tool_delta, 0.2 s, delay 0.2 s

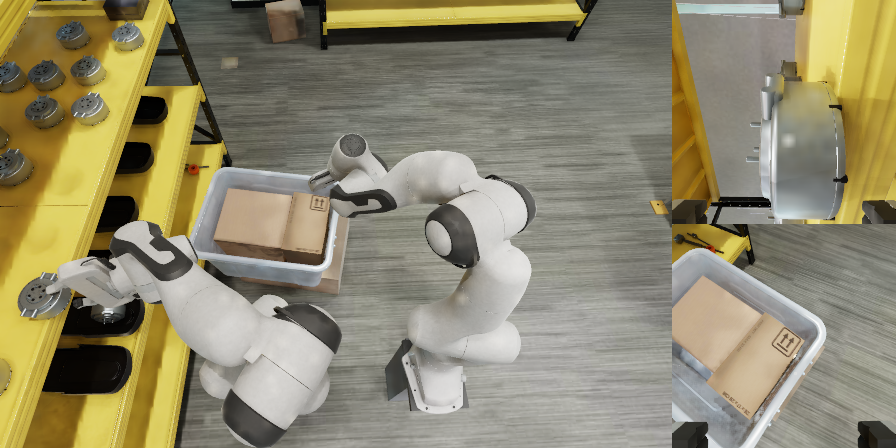R -6 1020 734, -16 94 30, 88 0 47, 76. L -605 819 272, -91 -1 -42, -1 100 0, 78. Camera 1261, -1 87 49, 100 1 0

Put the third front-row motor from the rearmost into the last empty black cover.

R500500500500500500502 L511506516499499500500
